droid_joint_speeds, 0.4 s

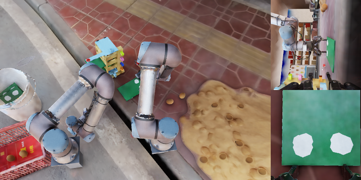R joints 78 -40 110 -162 -92 52, 578 -299 147, 2 -5 -100, 89 45 0, 86. L joints 44 -8 140 -136 -264 89, 377 64 193, 62 -78 8, 3 -7 -100, 28. Camera -335 -2 1546, 51 -13 -85, -14 -99 6

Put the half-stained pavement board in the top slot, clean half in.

[0.16, -0.02, 0.11, -0.09, -0.01, 0.16, 0.02, 0.00, -0.01, 0.00, 0.01, 0.00, 0.00, 0.68]
